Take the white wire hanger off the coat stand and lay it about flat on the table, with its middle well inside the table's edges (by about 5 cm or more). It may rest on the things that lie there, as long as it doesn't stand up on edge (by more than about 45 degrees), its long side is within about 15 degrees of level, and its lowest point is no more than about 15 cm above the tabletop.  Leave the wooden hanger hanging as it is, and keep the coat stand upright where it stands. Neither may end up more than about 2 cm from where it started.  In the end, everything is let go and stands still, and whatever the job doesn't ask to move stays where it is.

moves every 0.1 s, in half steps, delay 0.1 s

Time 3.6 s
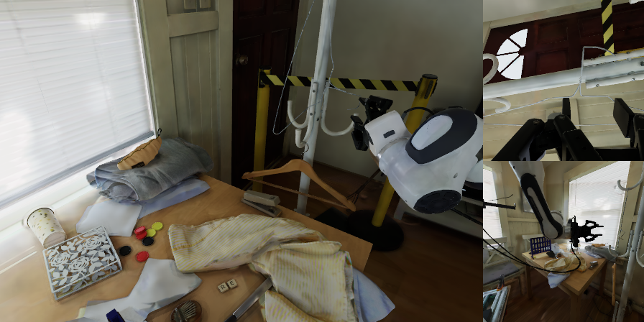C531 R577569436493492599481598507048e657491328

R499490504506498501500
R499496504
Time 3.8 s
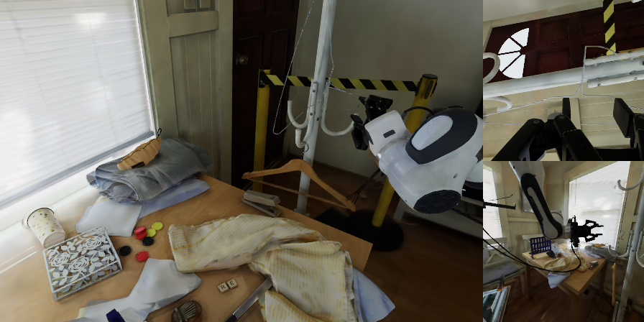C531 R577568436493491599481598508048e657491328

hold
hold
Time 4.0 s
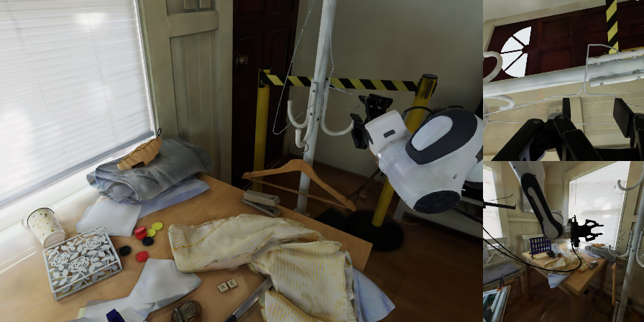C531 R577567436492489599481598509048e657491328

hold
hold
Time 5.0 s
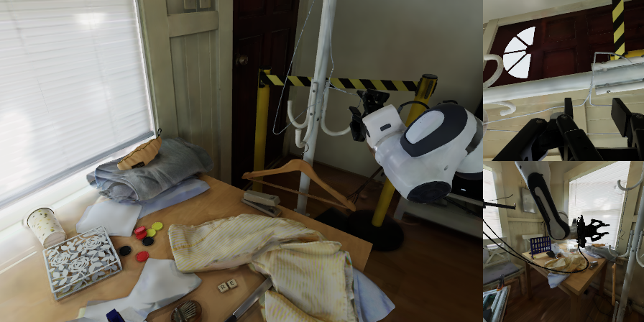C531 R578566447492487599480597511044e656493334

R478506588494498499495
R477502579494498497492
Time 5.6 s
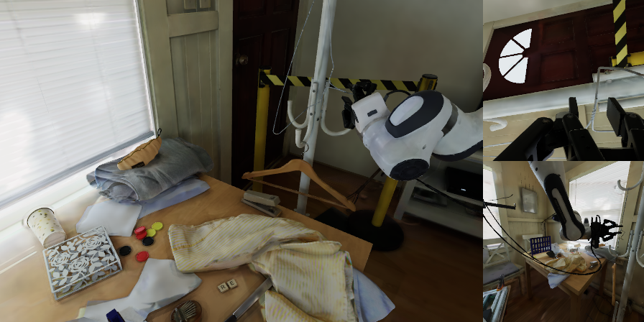C531 R577566462493488599479597510034e655497343

R482504521495498495467
R486504512495498493468
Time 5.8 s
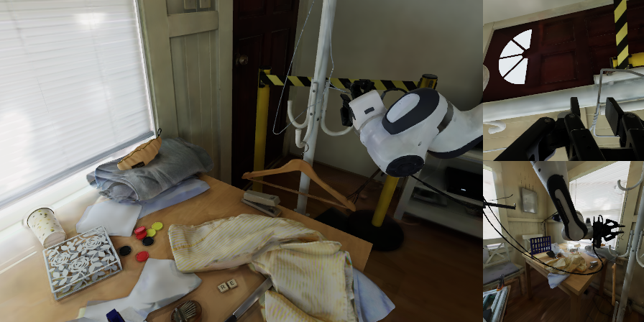C531 R577566464493488599478597510027e655497344

R487502508495498493478
R489502506495498493488
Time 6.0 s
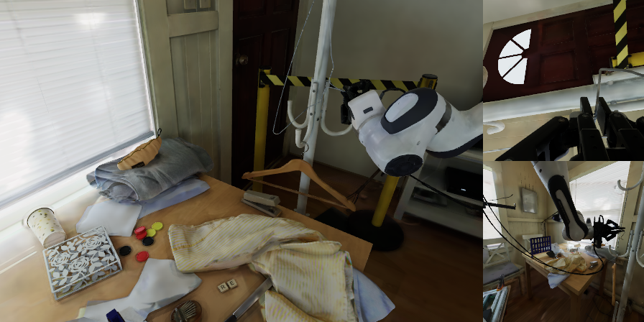C531 R576566464493488599478597510008e655497345

R489500506497498493500
R491500507
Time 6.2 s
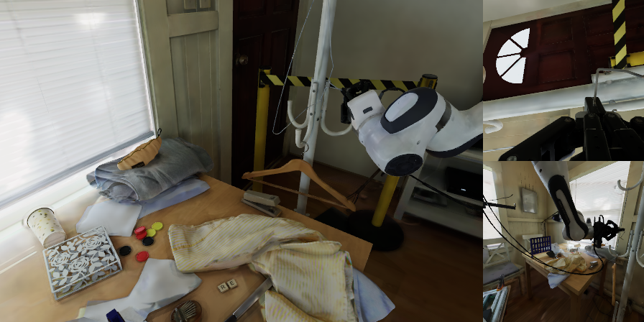C531 R576566464492489599479597509002e655498345

R493500505
R496502501
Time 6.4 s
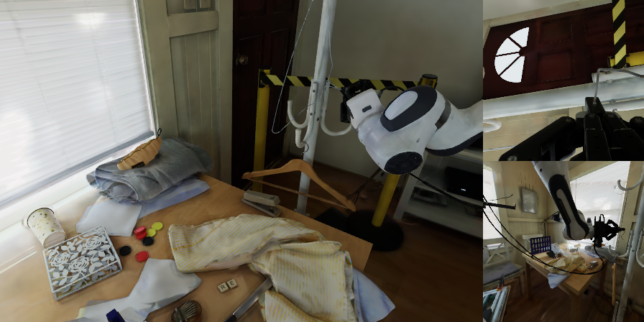C531 R575566465492489599480598509002e655498345

hold
hold
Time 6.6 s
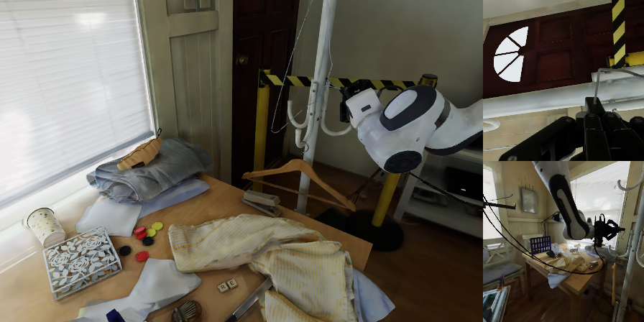C531 R575566465492490599481598509002e655498345

hold
R498478498
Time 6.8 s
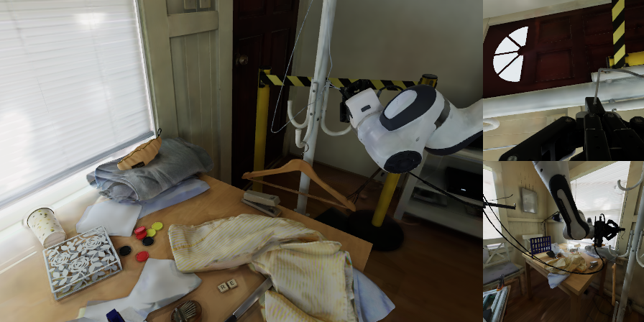C531 R575566465492490599481598509002e655498345

R498452498
R497412491
R500380486
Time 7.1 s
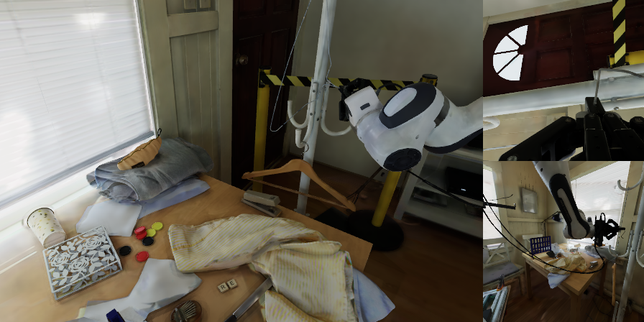C531 R573563466491490599482598508002e656497344

R504364474
R506360464
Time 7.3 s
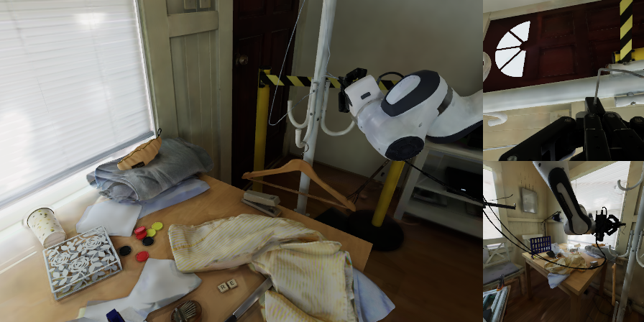C531 R572556466490489599482598509002e656496342

R511400467497504504498
R514442474497504504498
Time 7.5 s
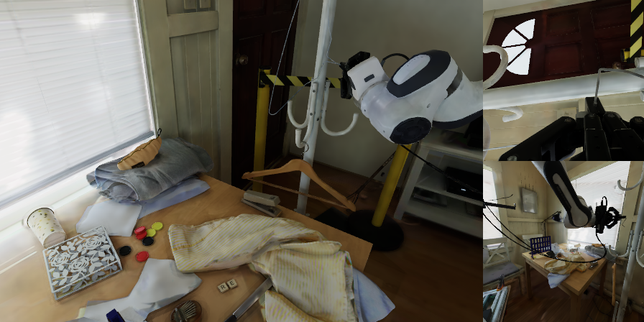C531 R571544464489489599482598509002e658493336

R517478481497506504498
R518500487497506504498
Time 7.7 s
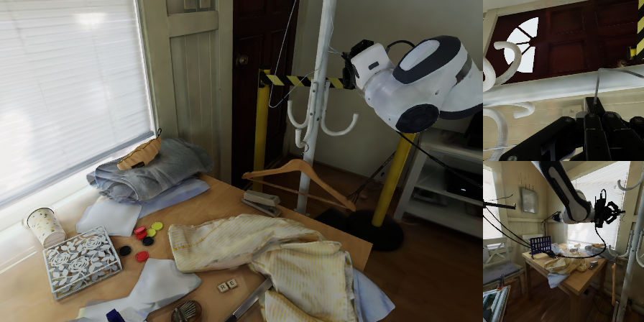C531 R571541463489489599482598509002e659492333

R518506489497506504498
R518504489497506504498
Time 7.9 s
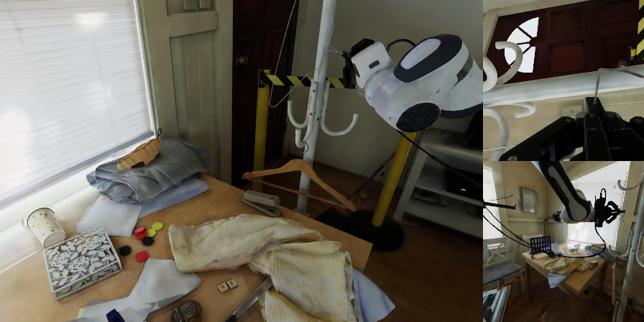C531 R571541463489489599482598509002e659492333

R516500490497506504498
R512496490
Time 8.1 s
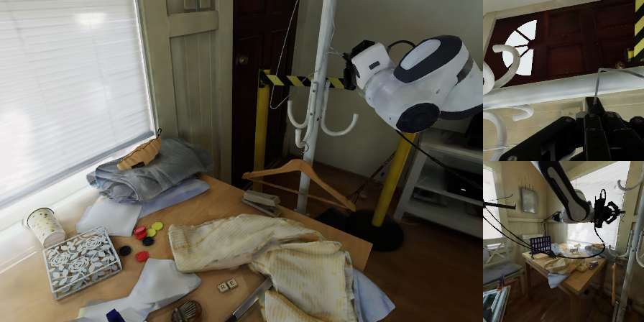C531 R572542463490490599482598508002e659492333

R508492491
R505492493
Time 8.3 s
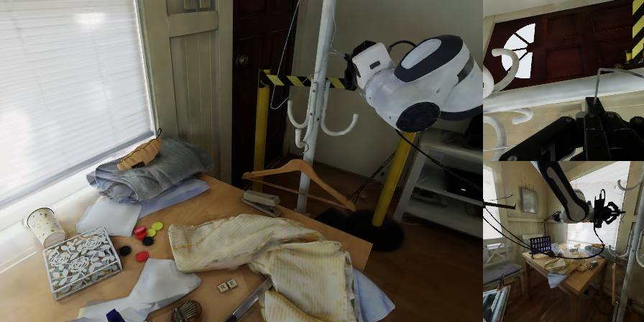C531 R573542463492491599481598507002e659492332

R503494494
R502496498
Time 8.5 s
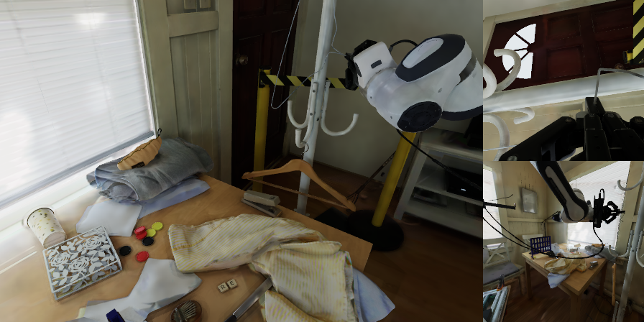C531 R573542462492491599481598507002e659491332

hold
hold
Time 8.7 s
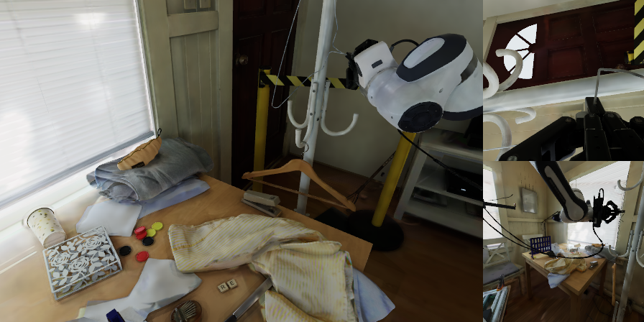C531 R573541461492491599481598508002e660491331

hold
hold
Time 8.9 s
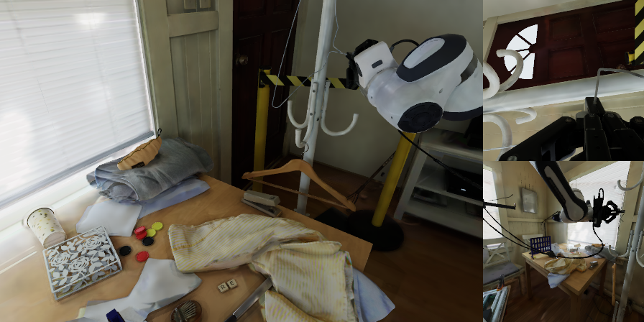C531 R574541461492490599481598508002e660491331

hold
R485502477
R471502453
R461502429
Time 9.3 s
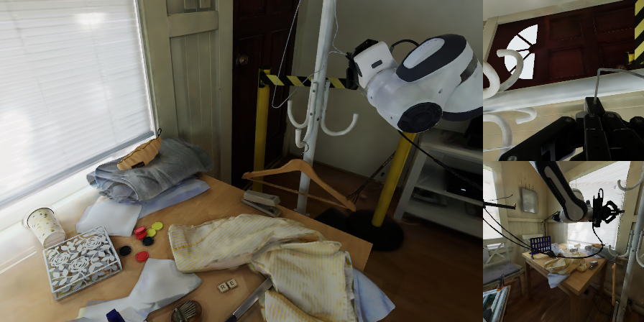C531 R573541460492490599481598508002e659491331

R456500412
R463496415
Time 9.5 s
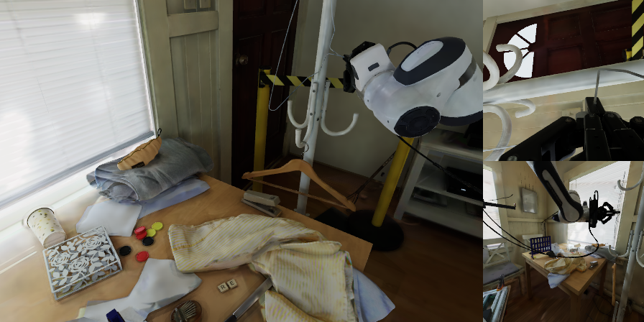C531 R569542456493491599481598507002e659491330

R465496415498498500498
R465496417494498501498
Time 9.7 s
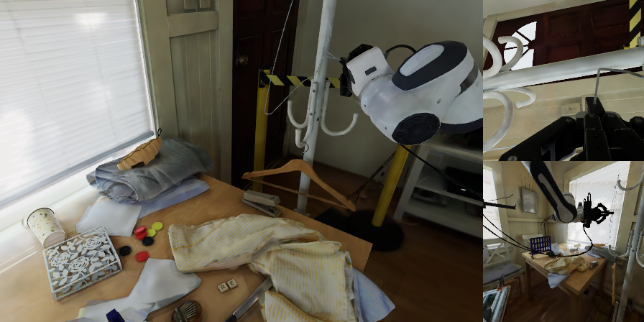C531 R566542449492491599481598507002e658490327

R468496424494500501498
R460500425488500502498
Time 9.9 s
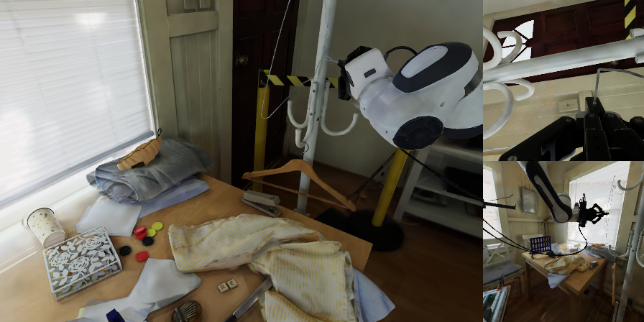C531 R563543443492493599481598505002e658490325

R453506426481500505498
R452508433479500505498
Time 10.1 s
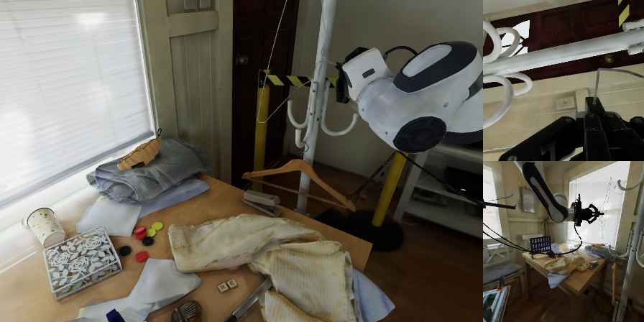C531 R560543437492497600480598502002e658490323

R443510438475498506498
R432514442473498506498
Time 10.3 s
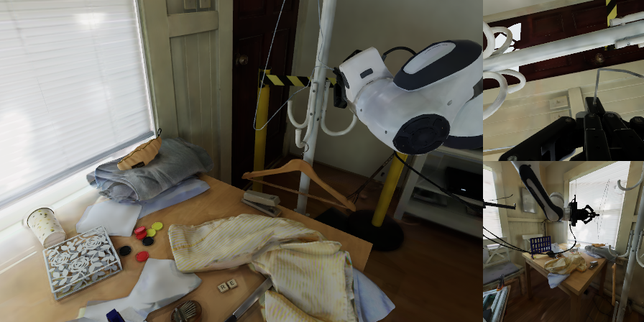C531 R557545431493502600479598497002e658489321

R431516452473496506498
R420522455470496507498
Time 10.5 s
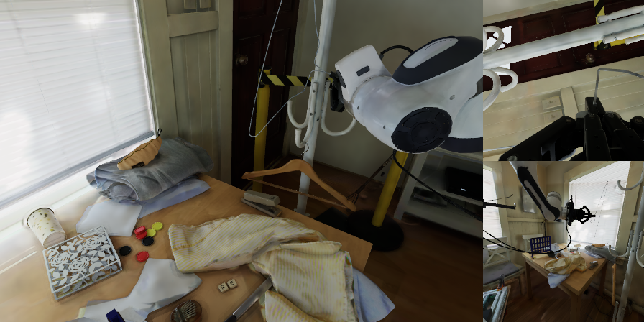C531 R554546426494508599478597491002e658489320

R413532460466496509498
R412536466468496509498
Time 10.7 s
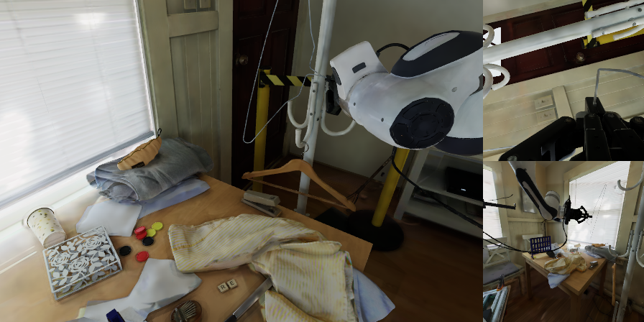C531 R551547422494514599477596485002e657490320

R408542469466496509498
R404546470466496509498
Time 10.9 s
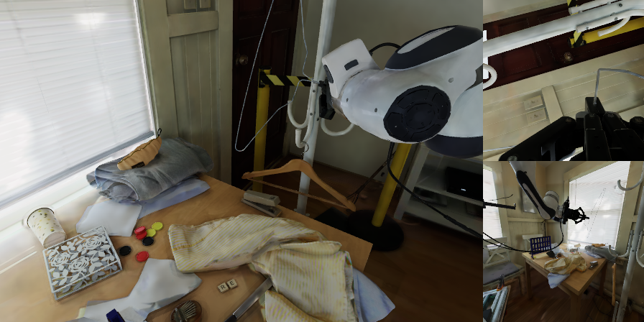C531 R546550418494522597475594477002e655490321

R407544475468496507498
R405548474466496507498
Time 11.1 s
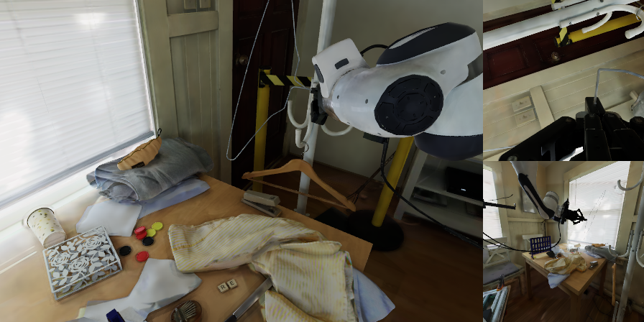C531 R541553415493529595474592470002e653491323

R405552474466498509498
R410550479468498509498
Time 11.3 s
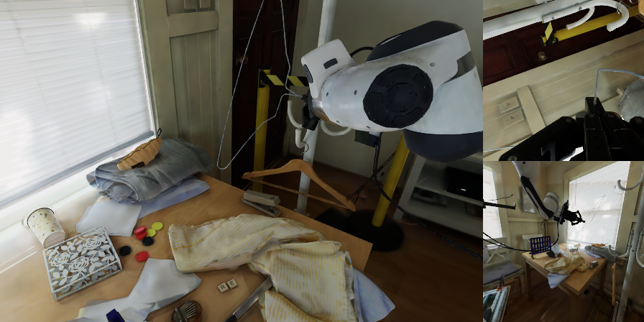C531 R536556412492536593473589463002e651492326

R408552479468500509498
R408556479466500507498
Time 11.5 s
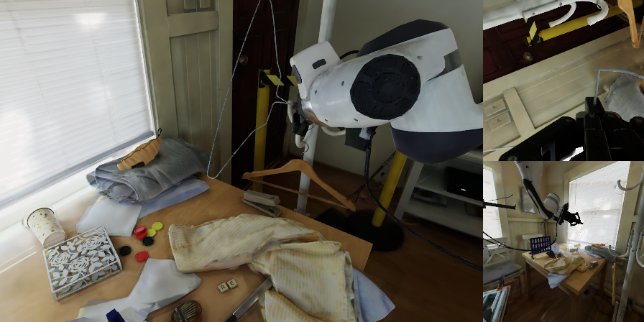C531 R531560409491543590471585456002e648494329

R412554482468500507498
R411558484468500507498
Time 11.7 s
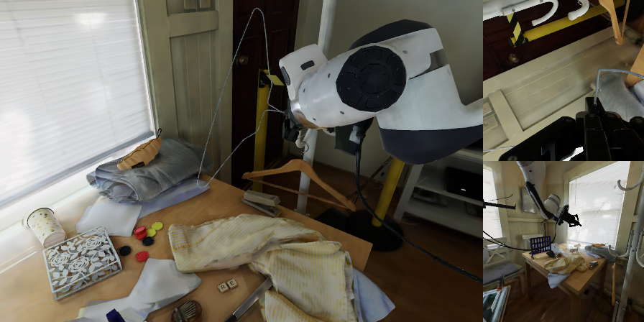C531 R525565406490551585470580448002e645497333

R413562484468502507498
R417560487470502507498
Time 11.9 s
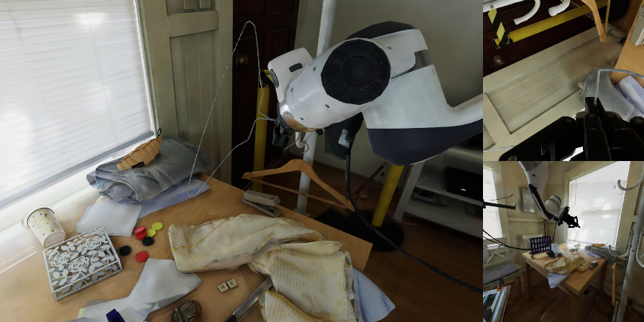C531 R521568404489556582469577444002e642498335

R417564487468502507498
R417568487468502507498
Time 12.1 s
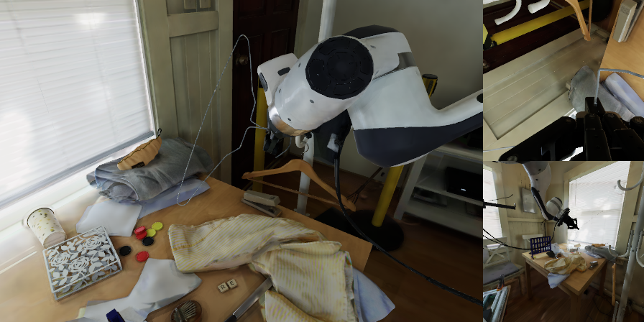C531 R517573402489562578468572438002e639501338

R423566489469500505498
R421570489468500507498
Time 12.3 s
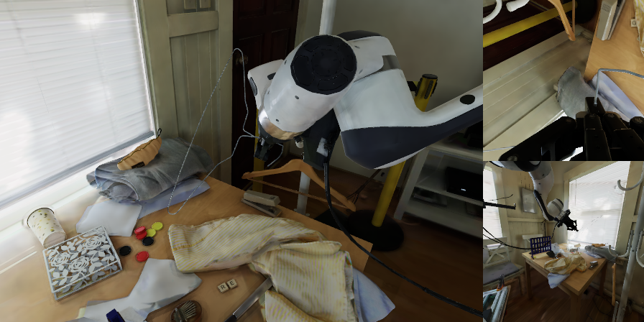C531 R511579400488569572466565432002e635505342

R421574489468500507498
R422570491470500509498
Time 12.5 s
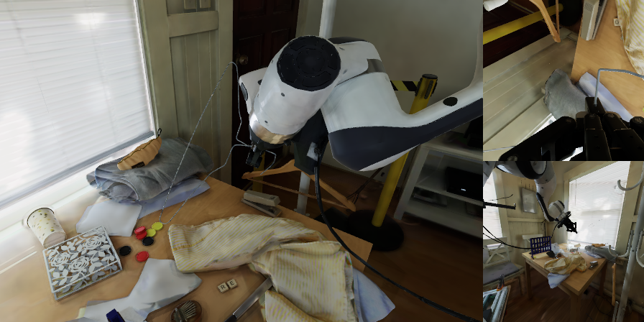C531 R509583398488572568466561429002e633508344

R422576493468500509498
R420580493468500511498
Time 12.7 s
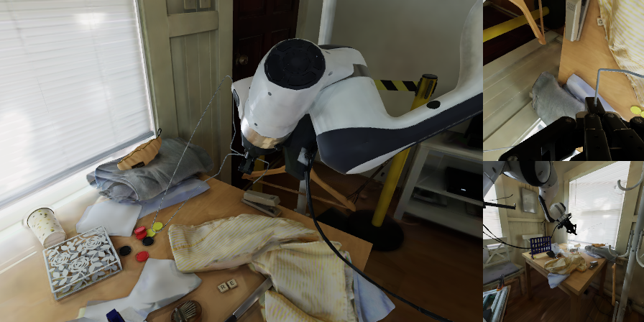C531 R505588397488577562465555425002e630511346

R426576496470500509498
R426580496468498511498
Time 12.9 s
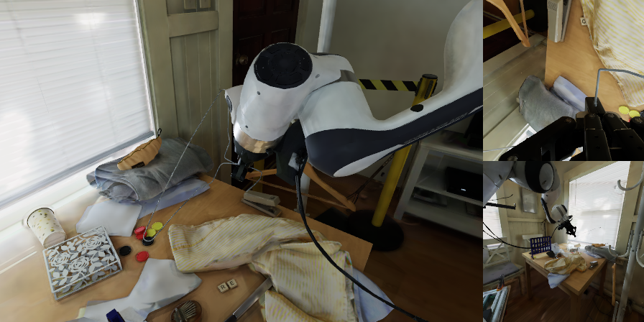C531 R501595395487583555464547420002e626516349

R428586496468498511498
R433580499470500511498
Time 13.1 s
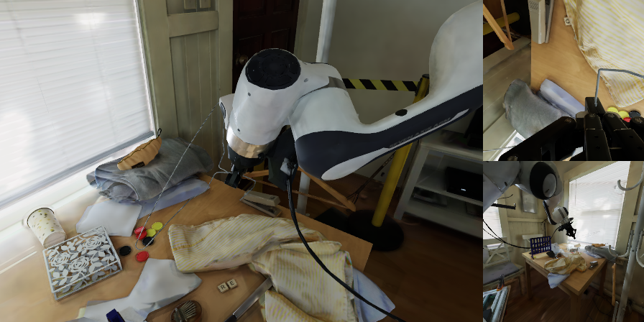C531 R497601394485586548463540416002e624521351

R435586500470500511498
R436590498468500511498
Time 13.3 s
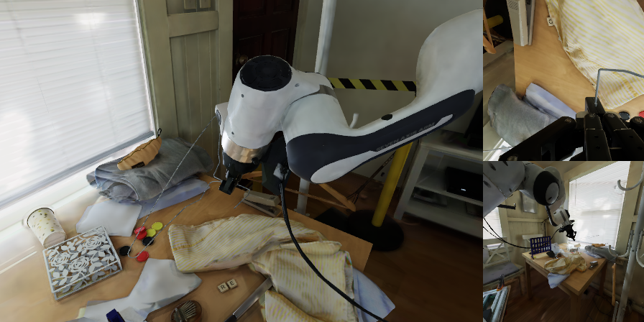C531 R495605393484589543463535414002e622524353

R439586498470500511498
R443590503470500511498
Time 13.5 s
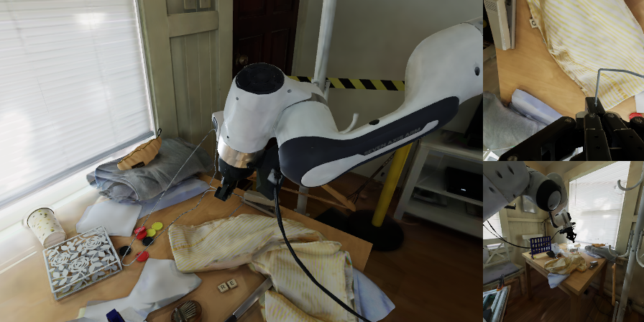C531 R493611392483592536462528412002e621528355

R447594504470500511498
R450590506472500510498
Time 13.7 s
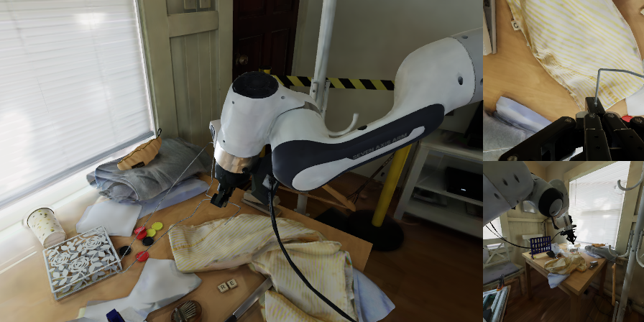C531 R490617391482594529462520410002e619533356

R454594507476502510498
R456598507480502511498
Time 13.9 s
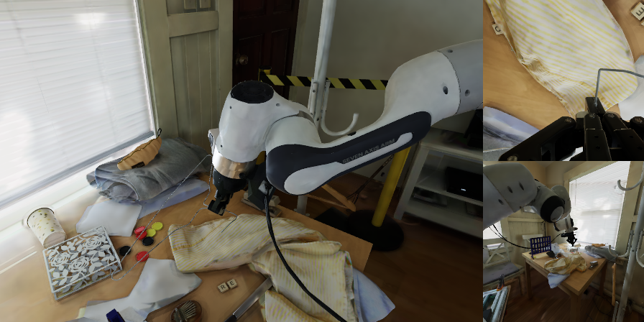C531 R489624390481596522462513409002e617538358

R460592508484502510498
R464590508489500508498
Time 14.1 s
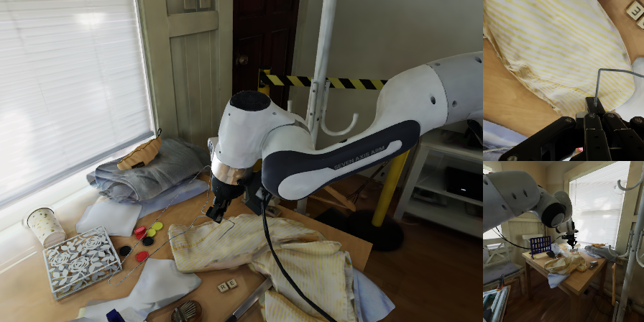C531 R487630390480596517461508408002e616543359

R468586511493500507498
R472574512495502505498
